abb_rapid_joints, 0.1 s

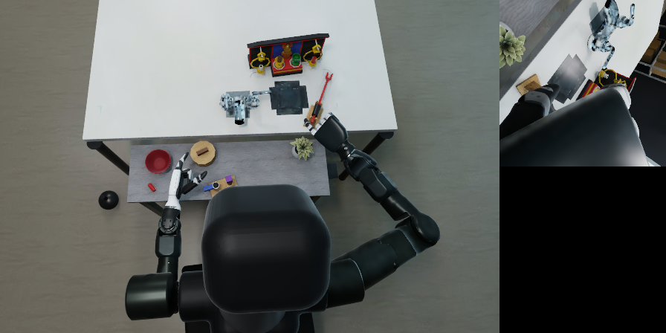R joints -29 -59 34 -9 -65 -7 -7, 485 -239 171, 62 46 -63, 35 56 75, 49, tips -28 48 208, -22 111 202, -28 70 135, -50 80 129, -71 91 124. L joints 2 7 -2 0 -6 -5 -7, 413 146 74, 68 -68 28, 73 62 -30, 96, tips 2 16 209, -1 134 206, 19 64 148, 41 72 143, 64 83 142. Camera 33 -11 1188, 30 -2 -95, -6 -100 0
T_ROB_R: MoveAbsJ [-29.4,-59.2,34.1,-8.6,-65.3,-6.7,-6.9], vmax, fine, tool0;
T_ROB_R: g_MoveTo 48.7;
T_ROB_R: Set_thumb [-28.2,48.0,207.7];
T_ROB_R: Set_index [-21.9,111.3,201.7];
T_ROB_R: Set_middle [-28.0,69.8,135.4];
T_ROB_R: Set_ring [-49.6,79.5,128.6];
T_ROB_R: Set_little [-70.9,91.3,124.5];
T_ROB_L: MoveAbsJ [1.8,7.4,-1.9,0.2,-6.2,-5.0,-6.6], vmax, fine, tool0;
T_ROB_L: g_MoveTo 96.0;
T_ROB_L: Set_thumb [2.0,16.5,209.0];
T_ROB_L: Set_index [-0.7,134.3,205.5];
T_ROB_L: Set_middle [19.1,63.7,148.1];
T_ROB_L: Set_ring [41.4,71.6,143.5];
T_ROB_L: Set_little [63.9,83.1,141.9];

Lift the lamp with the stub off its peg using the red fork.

T_ROB_R: MoveAbsJ [-31.9,-59.2,36.8,-9.6,-73.1,-6.0,-1.5], vmax, fine, tool0;
T_ROB_R: g_MoveTo 46.1;
T_ROB_R: Set_thumb [-28.2,47.9,207.7];
T_ROB_L: MoveAbsJ [1.8,7.2,-2.0,0.2,-6.0,-5.1,-6.5], vmax, fine, tool0;
